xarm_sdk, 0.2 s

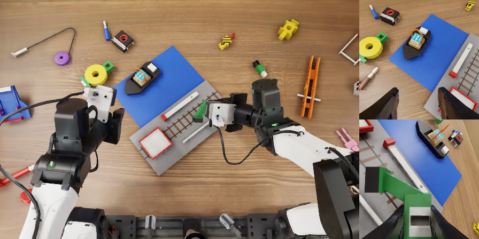R 327 -64 91, 44 71 -56, 84 -11 53, 25. L 284 195 183, 71 -23 -66, -26 -96 4, 39. Camera 29 21 890, 31 1 -95, -1 -100 -1
right.set_servo_cartesian([326.9, -63.8, 91.4, 136.4, -39.9, 114.3])
right.set_gripper_position(235)
left.set_servo_cartesian([284.3, 194.7, 183.0, 176.2, -48.2, -12.6])
left.set_gripper_position(369)

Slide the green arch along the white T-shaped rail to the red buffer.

right.set_servo_cartesian([341.3, -39.0, 95.5, 125.4, -35.7, 128.7])
right.set_gripper_position(0)
left.set_servo_cartesian([302.1, 161.7, 186.3, 177.0, -42.4, -24.5])
left.set_gripper_position(254)
